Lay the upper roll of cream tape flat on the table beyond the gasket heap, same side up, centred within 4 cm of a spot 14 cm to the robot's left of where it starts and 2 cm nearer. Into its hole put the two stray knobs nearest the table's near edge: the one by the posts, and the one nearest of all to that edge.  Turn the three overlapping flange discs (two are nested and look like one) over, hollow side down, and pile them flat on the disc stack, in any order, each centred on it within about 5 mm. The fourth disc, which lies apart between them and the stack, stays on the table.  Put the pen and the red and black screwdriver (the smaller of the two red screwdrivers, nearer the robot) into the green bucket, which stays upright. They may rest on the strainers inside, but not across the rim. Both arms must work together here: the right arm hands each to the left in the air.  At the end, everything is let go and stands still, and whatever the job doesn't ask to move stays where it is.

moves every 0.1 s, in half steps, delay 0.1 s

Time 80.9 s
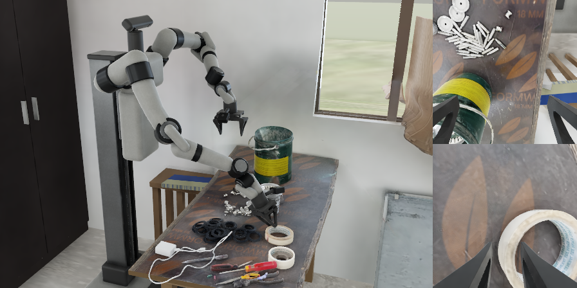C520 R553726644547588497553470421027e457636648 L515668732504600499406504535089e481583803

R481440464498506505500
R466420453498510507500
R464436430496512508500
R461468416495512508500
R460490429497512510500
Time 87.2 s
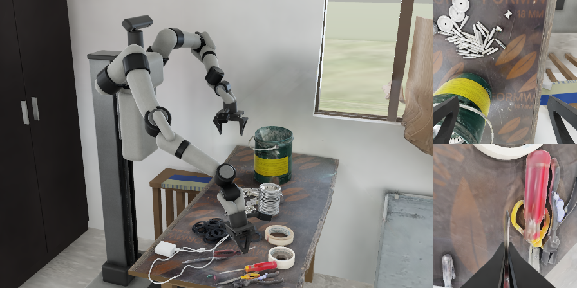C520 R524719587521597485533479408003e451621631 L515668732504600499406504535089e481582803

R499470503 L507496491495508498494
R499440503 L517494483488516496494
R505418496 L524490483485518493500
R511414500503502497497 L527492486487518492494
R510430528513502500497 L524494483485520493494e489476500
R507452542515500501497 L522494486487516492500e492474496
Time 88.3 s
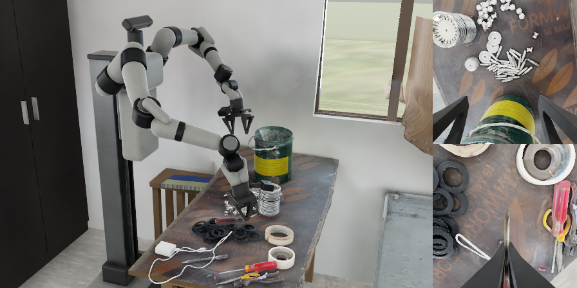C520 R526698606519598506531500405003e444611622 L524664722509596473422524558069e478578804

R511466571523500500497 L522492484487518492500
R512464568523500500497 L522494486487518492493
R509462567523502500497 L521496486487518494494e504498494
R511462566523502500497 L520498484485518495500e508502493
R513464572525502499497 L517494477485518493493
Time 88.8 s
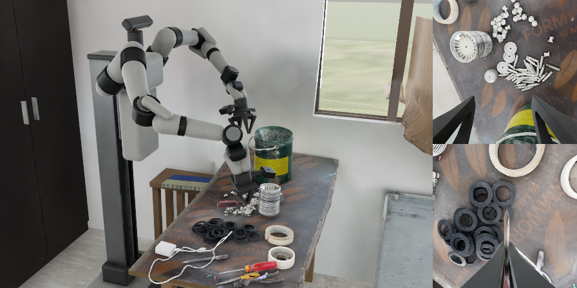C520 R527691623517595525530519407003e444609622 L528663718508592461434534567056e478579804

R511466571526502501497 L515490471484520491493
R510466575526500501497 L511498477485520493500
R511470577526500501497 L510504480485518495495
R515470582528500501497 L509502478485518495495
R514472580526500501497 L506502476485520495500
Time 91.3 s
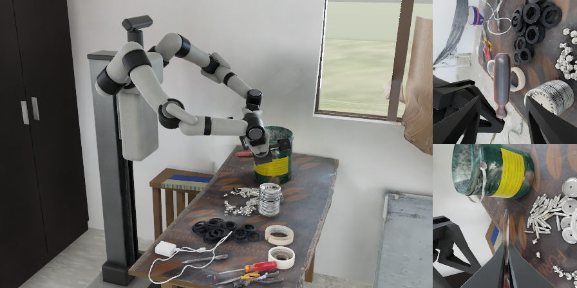C520 R545673688516550585521582447003e463617640 L529668693482559422496579561045e492605792

R504494501 L496506489493508498500
R504496501 L493506488493508498500
L497504492
L498500494
hold
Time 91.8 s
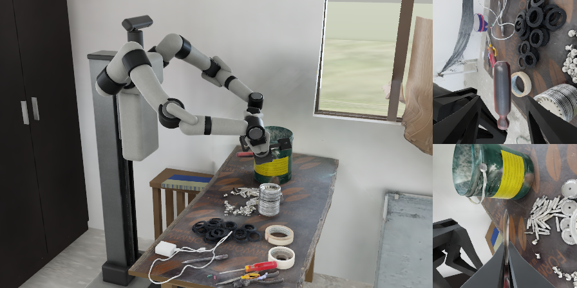C520 R545672688516550585521582447003e463617640 L528669692479556420500582558045e493608790

hold
L500506487
L501512480
L498514477
L497510486
L500510489
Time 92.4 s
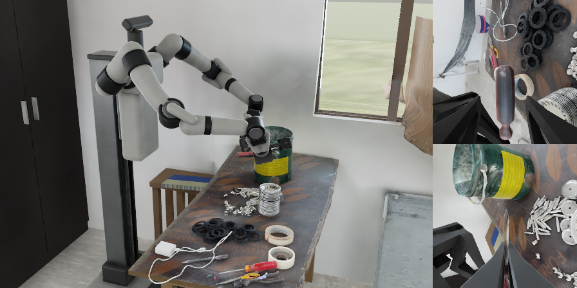C520 R546672688516550585521582447003e463617640 L527670688478555420500582557045e494610788

L501512491
L500512489
L501510491
L503510490
L503510490
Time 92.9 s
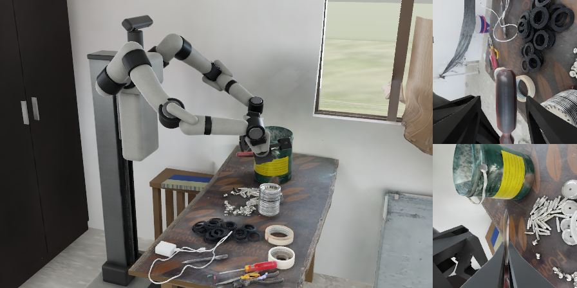C520 R546672688516550585521582447003e463617640 L527671686478555420500582557045e495612786

L501508491
L501506496502500499460
L502506499502500499460
L502504499502500499470
L501500497500500500481
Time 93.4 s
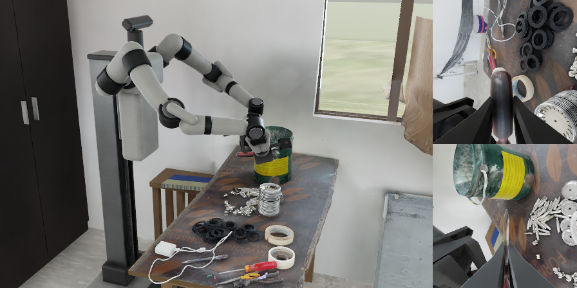C520 R546672688516550585522582447003e463617640 L527673685478556420500582558019e495613785

L501500497500500500482
L501500497500500500482
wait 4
R498500501500500500523
R498500501500500500523
R500500500500500500518
hold
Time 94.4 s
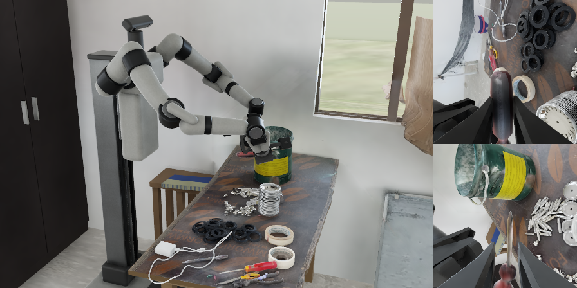C520 R546672688516550585522582448023e463617640 L527673684478556420500582557019e495613785

R499504496
R499502498
hold
R495486474
R490472448
R488462432
R485480442494492494500 L510492528510496498490
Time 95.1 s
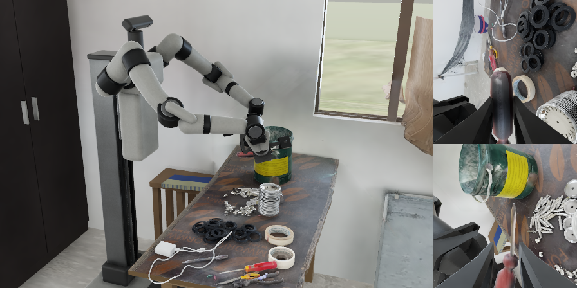C520 R544669684516548586522583449024e462615638 L527673684478556420500582557019e495612785

R481496466491484488500 L518486557520494497490
R478508480490480484500 L527478575526494495490
R486504486494486489500 L523482547516496496490
R488502483495486491500 L518486544516496496490
R486504478491484488500 L516488556521496499490
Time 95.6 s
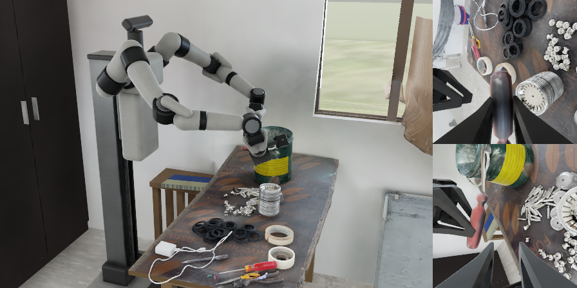C520 R540668677510552585535578448024e458611633 L532670696483568428499573569019e494603790

R480508475491482486500 L523486575525494498490
R485504482494486489500 L525482551516496496490
R486502479491486488500 L518490551518498498490
R482504479490480484500 L515498560523496498490
R479506476491478486500 L521494571526494497490
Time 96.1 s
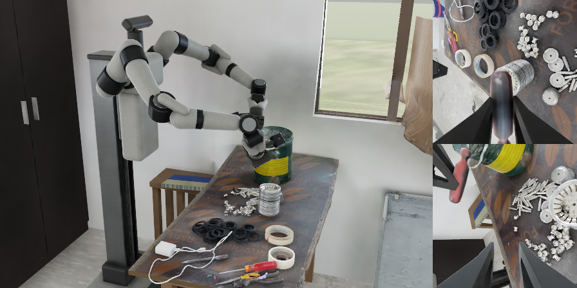C520 R536670673504556582549571449024e456609630 L536669709487579441498560580019e492595794

R478508474491480486500 L529492575526492495490
R479508476490480484500 L526494573525494498490
R477506477490478484500 L525498576525494498490
R485504482495486491500 L515498548516496498490
R487502481495488491500 L514498546516496498490
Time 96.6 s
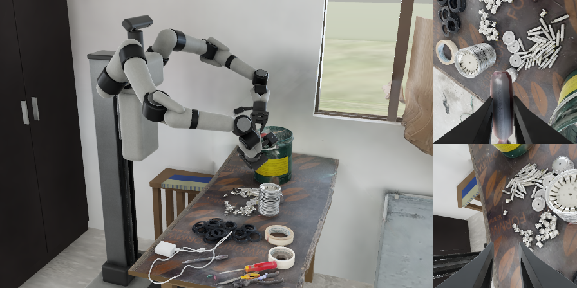C520 R531673668497562578565560455024e452607627 L543668727492591458495541591019e490588796

R482506481493482488500 L517500558521496499490
R477510477491478486500 L525498574526494497490
R483506483493486492500 L516496550516496498490
R484504485493486492500 L515496548516496498490
R481504483493482488500 L517498558521496499490
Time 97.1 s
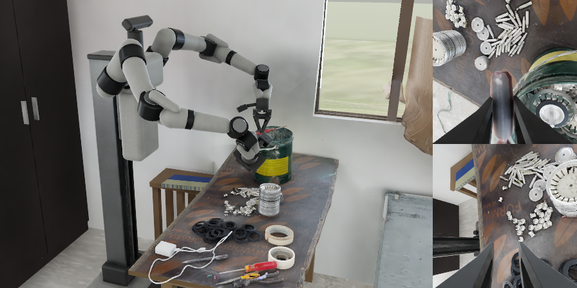C520 R527675664493567574576552461024e449606624 L547668740496596474492526596019e489585797

R477506477490480484500 L525496574525494498490
R484506480493488492500 L515496548516498496490
R483508483493486492500 L515498548516498496490
R481508481493480488500 L520498561522496496490
R474510475491478486500 L526496578526494497490
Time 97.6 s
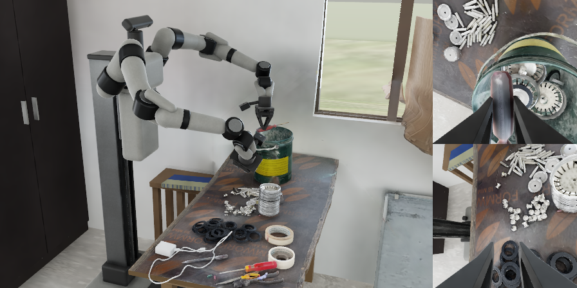C520 R523676660490572569586541470024e445604622 L552669753498599490488510599019e488584797

R482506479493488492500 L517496547516496498490
R477510478492482490500 L507496514506500498490
R472512474489472483500 L502496495
R463518467488468479500 L502496495
R459520464486470479500 L501496497
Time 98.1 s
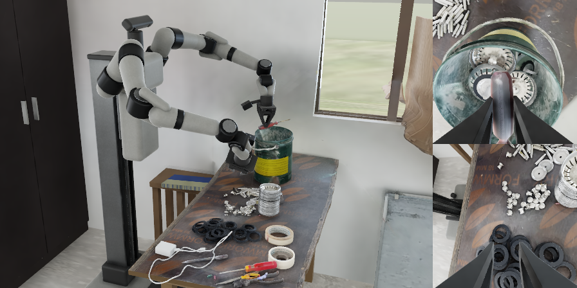C520 R518678655487578561595527485024e441602620 L554669762499600500486500599019e488583797

R461520463487470481500 L501496497
R464518466486468479500 L501496497
R466518465486470479500
R463518467488470479500
R464518464488470479500
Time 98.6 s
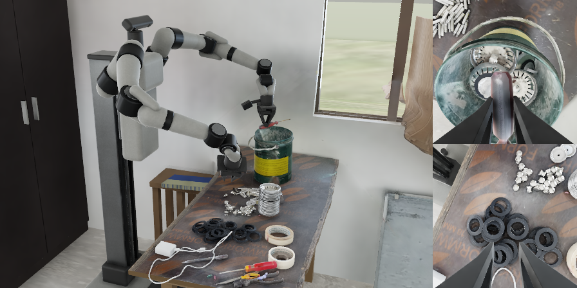C520 R509683647487587547599509510024e433600616 L554668762500600500486500599019e488583797

R463520462486470479500
R464518466486468479500
R463518469488468479500
R465518468488468479500
R464520466486470479500
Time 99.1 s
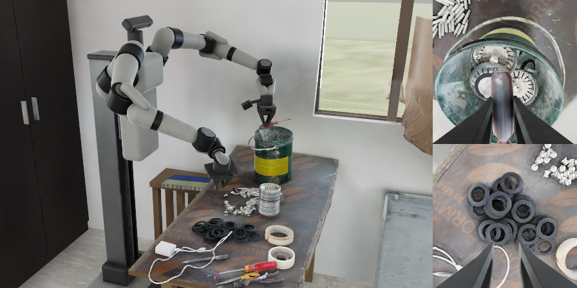C520 R502687638494594534593493537024e427597614 L554668761500600500486500599019e488583797

R467520467486470479500
R468518469488468479500
R470518468489468481500
R471520468489470481500
R473520467488468485500
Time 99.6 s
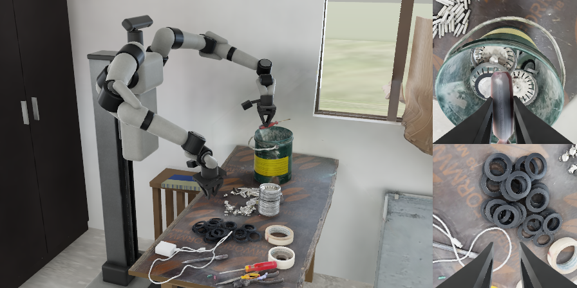C520 R495691630504597522576482562024e421595613 L554668761500600500486500599019e488583797

R473520467488466490500
R477518466485464495500
R478520461485464499500
R479524461485464501500
R483526459485464501500
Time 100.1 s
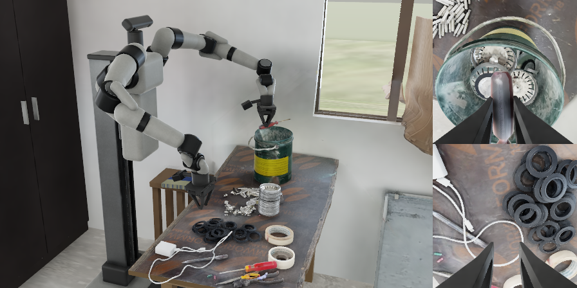C520 R488697621504599511552488585024e420596613 L554668761500600500486500599019e488583797

R487526471488464502500
R487526471488464502500
R487526464485464501500
R487526464485462501500
R488526466486464503500
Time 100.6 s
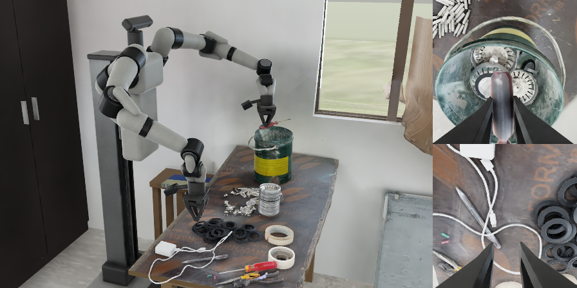C520 R484703611502600498522501598024e422600613 L554668761500600500486500599019e488583797

R490526467486464503500
R490528467486464503500
R487530469486464503500
R486540473488468502500
R493544475490472502500
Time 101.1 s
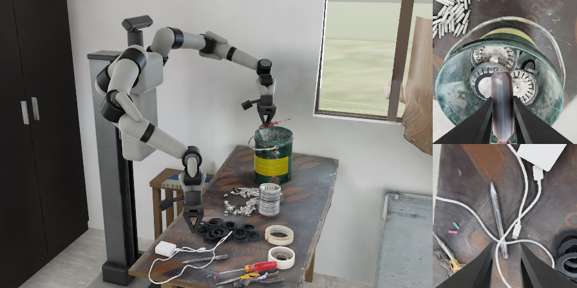C520 R481709601502599485489515598024e423604614 L554668761500600500486500599019e488583797

R495530485496484501500
R499528496500494500500e525498510
R503528497e532496512
R510524492
R523514494
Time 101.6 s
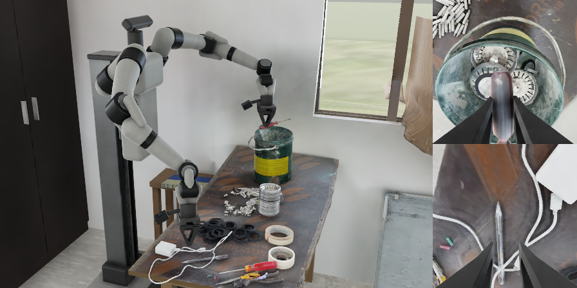C520 R478719598501598483480517596024e427606616 L554668761500600500486500599019e488583797

R514514497
R506514498e523496511
R499514498e526492512
R506508498
R522500496
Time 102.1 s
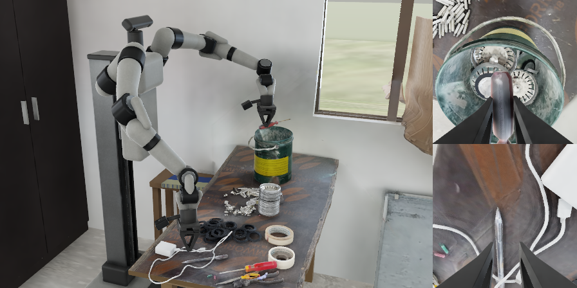C520 R478723597501598482479517596024e431607618 L554668761500600500486500599019e488583797

R514506497
R506508498e523492511
R504504499e520490510
R507496502
R518490498
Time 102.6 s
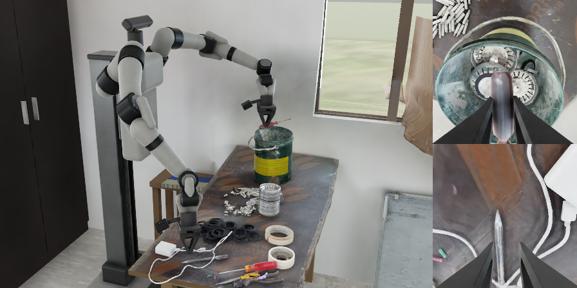C520 R478725597501599483480517596024e434607619 L554668761500600500486500599019e488583797

R512494498
R506498498
R506498500
R504498501
R504498499
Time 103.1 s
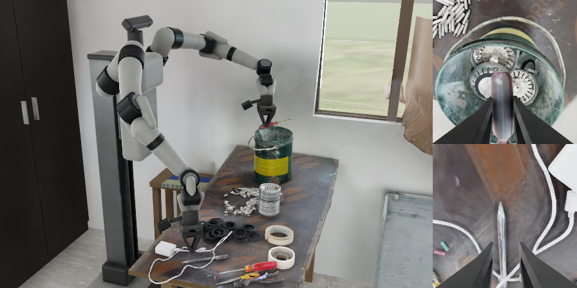C520 R480724597503598483480517596024e435607619 L554668761500600500486500599019e488583796

hold
hold
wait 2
R502512495 L502528495
R503524490500498500500 L504556492
R503532490 L500572489
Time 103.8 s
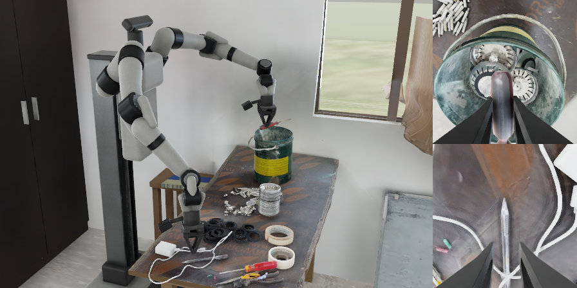C520 R482724595504598482480518596024e436607620 L555670761501600500487500599019e489584796

R494536500e532520523 L494570494
R496528501501496502500e532512523 L499546496
R501510504 L501534497
R514496503 L501532497
L501532497
